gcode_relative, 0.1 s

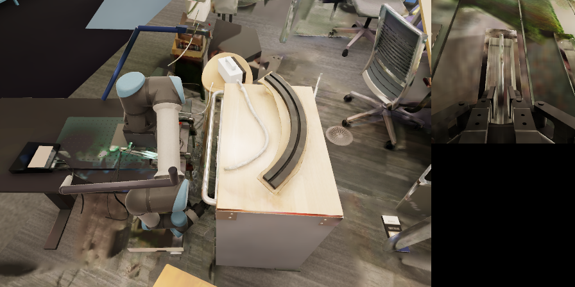R 333 -100 241, 66 75 7, -11 0 99, 15. Camera 378 -837 1631, -3 62 -78, 100 5 0

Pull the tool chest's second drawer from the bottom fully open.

G91 G1 X0.0 Y0.0 Z0.0 A0.0 B0.0 C0.0 S13.4
